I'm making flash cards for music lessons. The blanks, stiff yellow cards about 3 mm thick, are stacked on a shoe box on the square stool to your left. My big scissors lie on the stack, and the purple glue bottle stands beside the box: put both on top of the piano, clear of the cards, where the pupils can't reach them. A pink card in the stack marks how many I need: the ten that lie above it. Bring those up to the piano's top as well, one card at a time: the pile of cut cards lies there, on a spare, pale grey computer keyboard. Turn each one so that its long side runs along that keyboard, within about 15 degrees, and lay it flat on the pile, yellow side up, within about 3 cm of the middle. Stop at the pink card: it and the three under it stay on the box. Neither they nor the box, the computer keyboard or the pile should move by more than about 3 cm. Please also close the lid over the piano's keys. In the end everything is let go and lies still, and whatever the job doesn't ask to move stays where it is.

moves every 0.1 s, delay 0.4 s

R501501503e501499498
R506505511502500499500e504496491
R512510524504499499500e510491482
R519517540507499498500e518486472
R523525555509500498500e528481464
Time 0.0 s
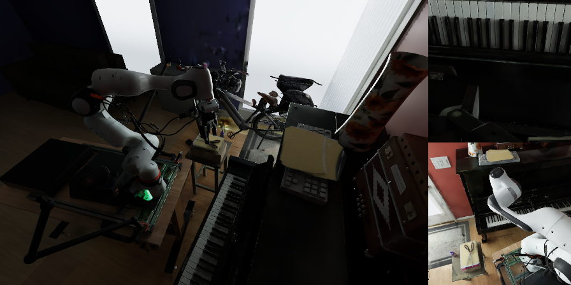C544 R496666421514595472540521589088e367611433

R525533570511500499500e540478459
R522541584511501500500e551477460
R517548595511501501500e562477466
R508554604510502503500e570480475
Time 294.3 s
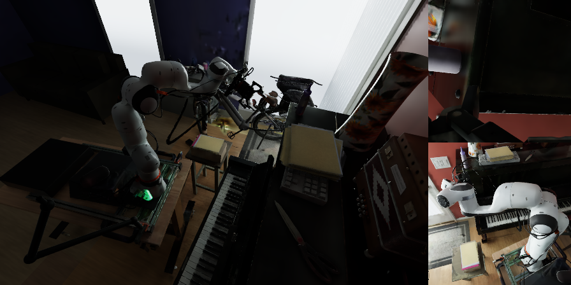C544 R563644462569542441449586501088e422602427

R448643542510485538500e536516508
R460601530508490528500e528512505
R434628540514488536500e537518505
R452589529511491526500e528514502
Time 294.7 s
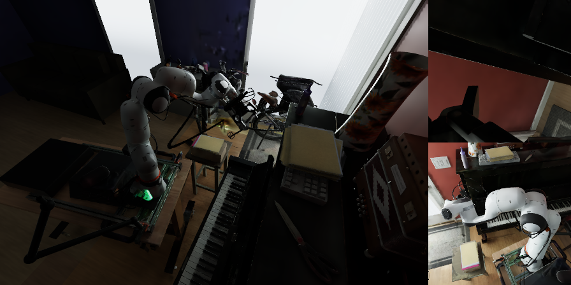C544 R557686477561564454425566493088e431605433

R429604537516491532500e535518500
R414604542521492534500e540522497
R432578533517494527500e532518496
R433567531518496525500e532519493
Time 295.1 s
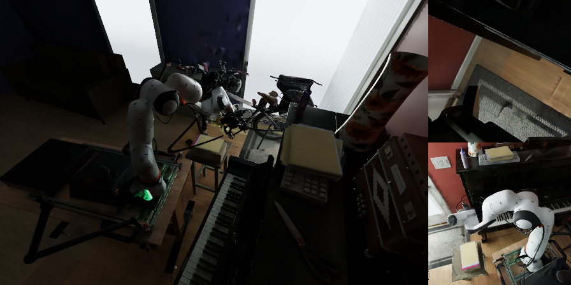C544 R541722488543584468410541487088e439609435

R442550529517498521500e529517491
R452535525515499517500e523514491
R471520517510499512500e516510493
R488508510506500507500
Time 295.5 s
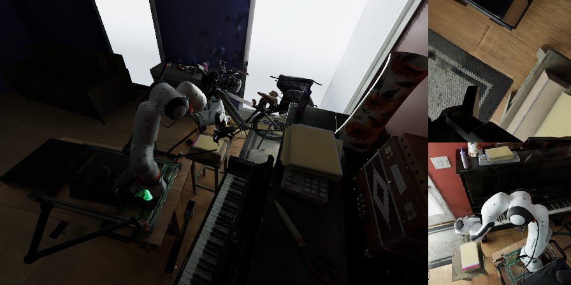C544 R518751498518597485402515484088e448614435

R497500507504500504500
R500498506503500503500
R500498505503500503500
R500498505502500503500
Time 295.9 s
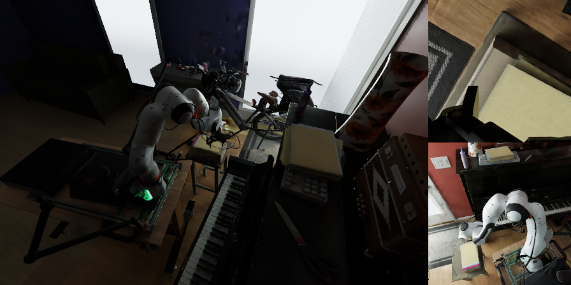C544 R504762503503600497401503484088e454618434

R500499504
R501500503
R501501502
R501501502
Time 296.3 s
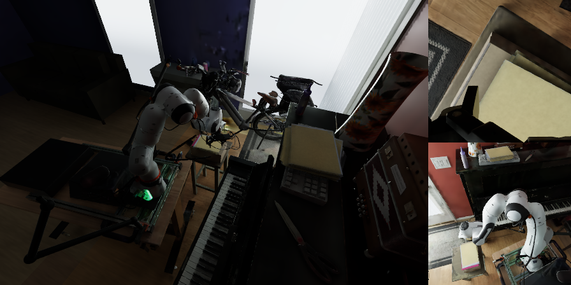C544 R503762504502600499401502484088e454618434

R501501502
hold
hold
hold
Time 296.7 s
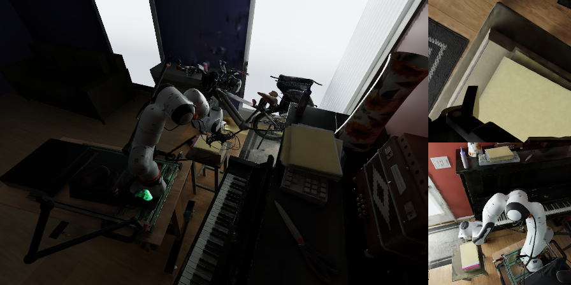C544 R503762505500600500401500484088e454618433

hold
R500499498
R500499498
R501514499500498500500e508508504
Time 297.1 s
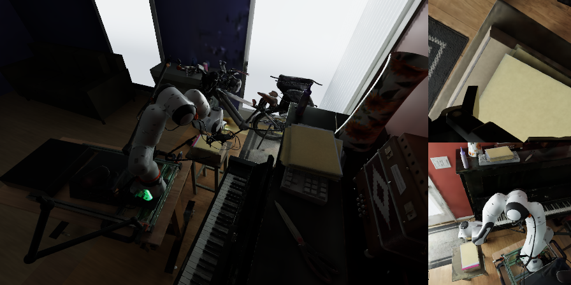C544 R504762505500600500401500484088e455618433

R500543500500495500500e524525512
R499559500500494499500e532534516
R500552503501495499500e528531515
R501535505
R504516507
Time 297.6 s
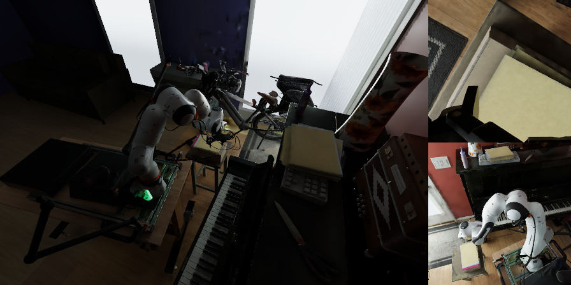C544 R503763505500600500401500483088e456620433

R507504506501500496500
R507500505501500496500
R505500504501500496500
R503500502501501497500
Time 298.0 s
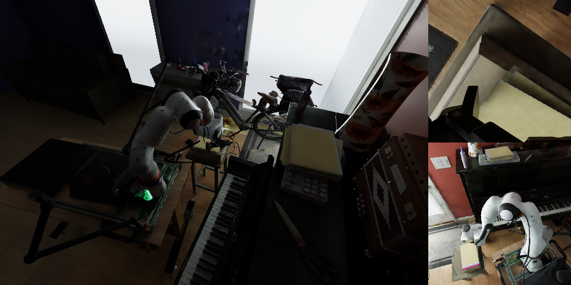C544 R502777504497600499402497478088e463626436

hold
hold
R499500498
R498500498
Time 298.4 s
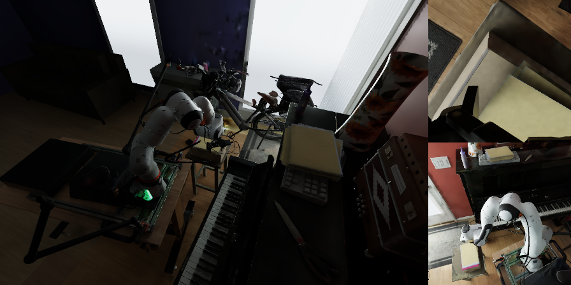C544 R503777505499600499403499478088e464627437

R498500498
R497499499
R498499499
R498499499
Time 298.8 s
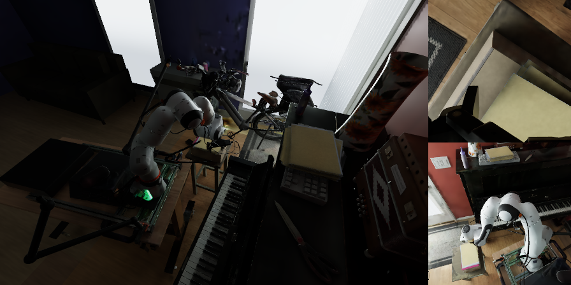C544 R504777506501600500402501479088e463627438

hold
hold
hold
R500498499500499500500e499499499
R500498499500497500500e499499499
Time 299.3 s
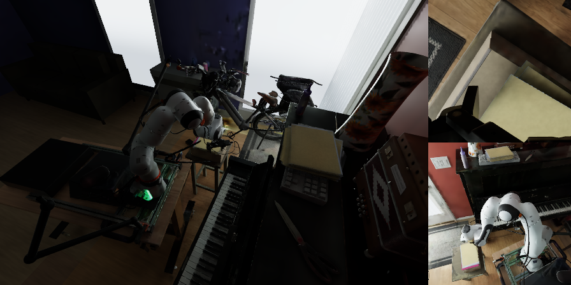C544 R503778505500600500402500479088e463627437

R500498499500493500500e499499499
R500499499500488500500e500499499
R500499500500483500500e500500499
R500500500500479500500e501500499
R500500500500476501500e501500499
R500500500500473501500e501500499
R500500500500470501500e501500499
R500500500500468501500e501500499
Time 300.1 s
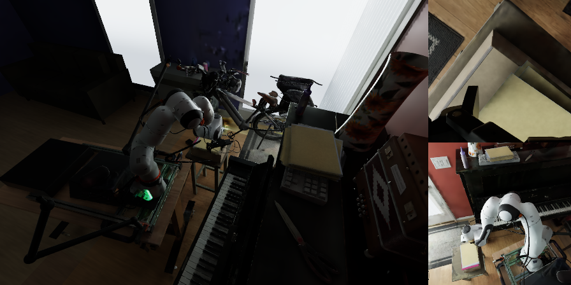C544 R503777505501600500405501469088e463627437

R500500500500466501500e501500499
R500500500500464501500e501501499
R500500500500462501500e501501499
R500500500500461501500e501501499
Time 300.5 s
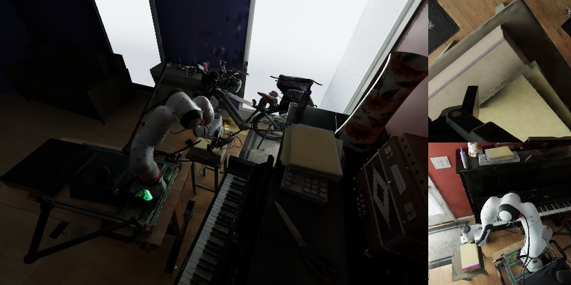C544 R503777505501600500416501446088e463627437

R500500500500461501500e501501499
R499500500500461501500e501501499
R499500500500461501500e501501499
R499500500500462501500e501501499
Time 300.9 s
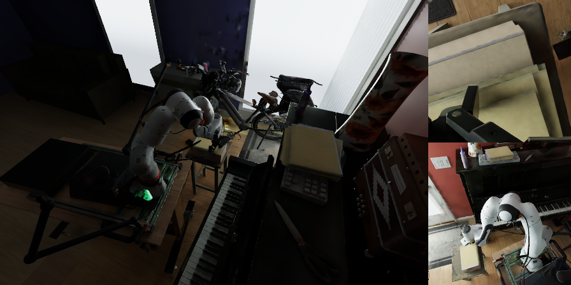C544 R503777505501600500440501420088e463627437

R499500500500463501500e501501499
R499500500500464501500e501501499
R499500500500466501500e501501499
R499500501500468501500e501501499
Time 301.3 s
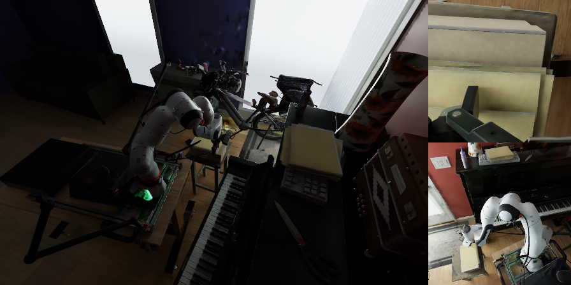C544 R503777505501600500474500403088e463627437

R499500501500470501500e501501499
R499500501500473501500e501501499
R499500501500476501500e501501499
R499500501500480501500e501501499
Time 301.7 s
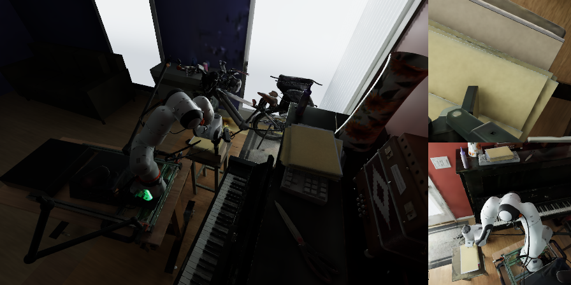C544 R503777505501600500508500400088e463627437

R499500500500484501500e501501499
R499500500500489501500e501501499
R499500500500492501500e501501499
R499500500500495501500
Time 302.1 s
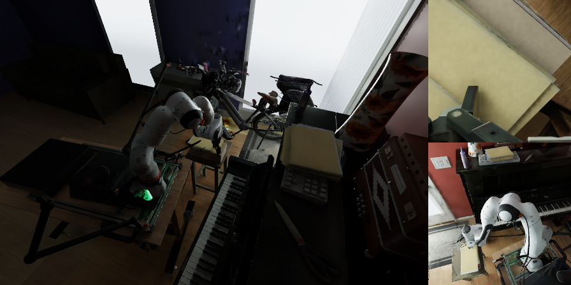C544 R503777505501600500533500406088e463627437

R499500500500496501500
R499500500500497501500
R499500500500497501500
hold
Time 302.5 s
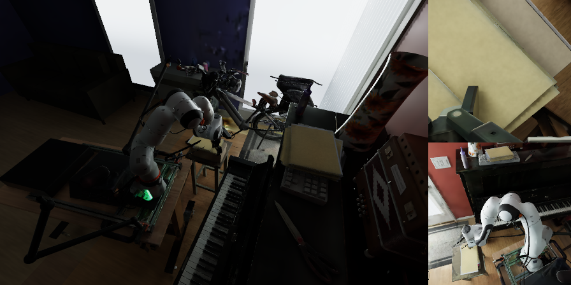C544 R503777505501600500542500409088e463627437

hold
hold
hold
hold
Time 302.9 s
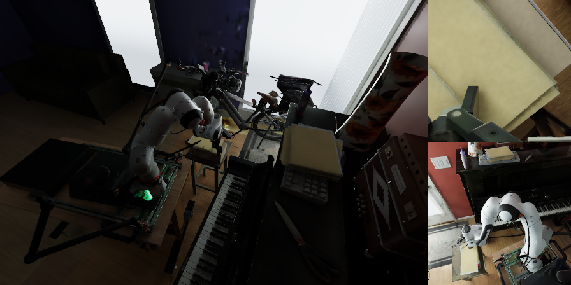C544 R503777505501600500544500410088e463627437

hold
hold
hold
hold
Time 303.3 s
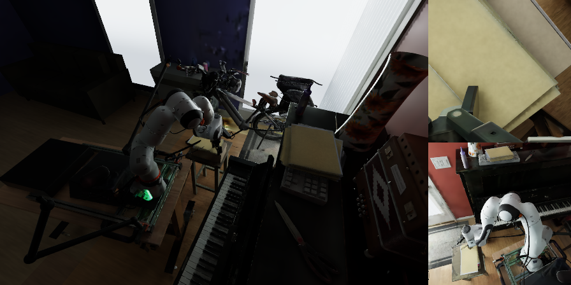C544 R503777505501600500545500411088e463627437

hold
hold
hold
hold
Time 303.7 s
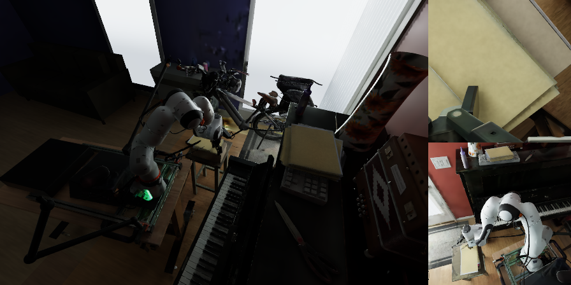C544 R503777505500600501545500410088e463627437

hold
R489486505498507498500
R478471510496514497500
R468470513493520494492
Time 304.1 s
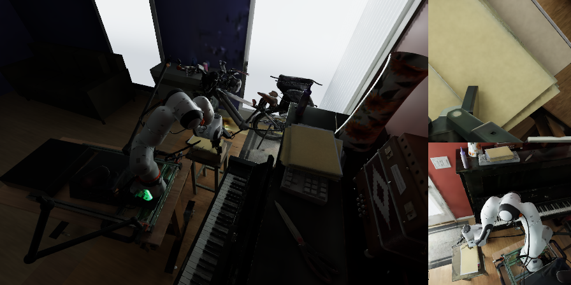C544 R503777505500600500544500410088e463627437

R462472513492523491492
R461479511492525489489
R464485508493526487500
R471489505495526485491
R475490504496525483495
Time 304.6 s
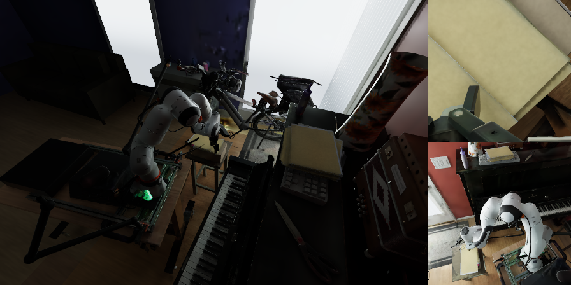C544 R497773509501600497533497406083e459624439

R478491504498524482492
R479492505500524482500
R481493506502524481493
R482493507504523481500
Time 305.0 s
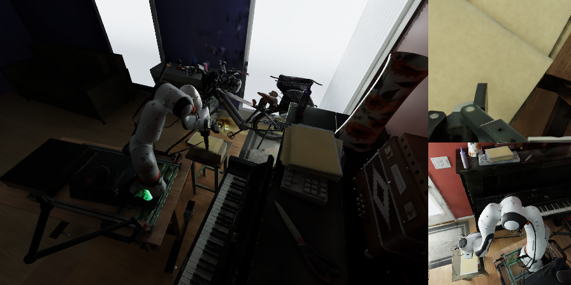C544 R484769513508599489509488401073e449619446

R483493508506522480493
R484493509508522480500
R484492510510521480492
R485490511512521481500
